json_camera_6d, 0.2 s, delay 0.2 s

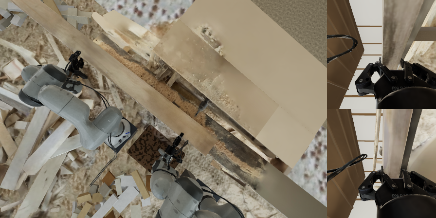R 134 184 1052, 57 -81 12, 0 14 99, 53. L -663 -440 1144, 33 -94 13, 0 14 99, 63. Camera 1094, 0 -14 -99
{"right": {"position": [0.134, 0.184, 1.052], "rotation": [0.821, 0.564, -0.082, 0.001, 0.143, 0.990], "gripper": 0.053}, "left": {"position": [-0.663, -0.440, 1.144], "rotation": [0.945, 0.323, -0.049, 0.003, 0.140, 0.990], "gripper": 0.063}}

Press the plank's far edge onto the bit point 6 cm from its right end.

{"right": {"position": [0.134, 0.184, 1.052], "rotation": [0.822, 0.563, -0.082, 0.000, 0.144, 0.990], "gripper": 0.013}, "left": {"position": [-0.663, -0.440, 1.143], "rotation": [0.945, 0.323, -0.047, 0.003, 0.135, 0.991], "gripper": 0.012}}
